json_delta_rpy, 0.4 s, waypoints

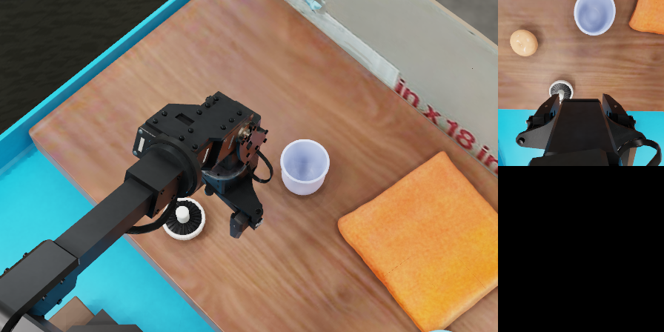R 205 37 94, -6 1 -100, -2 -100 -1, 56. Camera 9 -188 840, 30 28 -91, 69 -73 0

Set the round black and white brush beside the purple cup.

{"arm": {"position": {"x": -17.8, "y": 36.6, "z": -21.0}, "rotation": {"roll": -0.4, "pitch": -2.0, "yaw": 0.3}}}
